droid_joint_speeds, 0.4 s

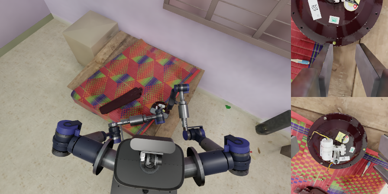R joints 132 -101 -80 -68 -14 108 110, 507 -164 217, 0 0 -100, -99 17 0, 90. L joints 50 112 -33 -53 -9 81 -56, 429 -78 148, 28 -8 -96, -32 -95 -1, 23. Camera -120 23 1548, 46 3 -89, 10 -100 2

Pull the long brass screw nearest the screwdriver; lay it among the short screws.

[0.00, 0.00, 0.00, 0.00, 0.01, 0.00, 0.00, 0.01, 0.01, -0.01, 0.02, 0.07, -0.01, -0.09, 0.01, 0.74]
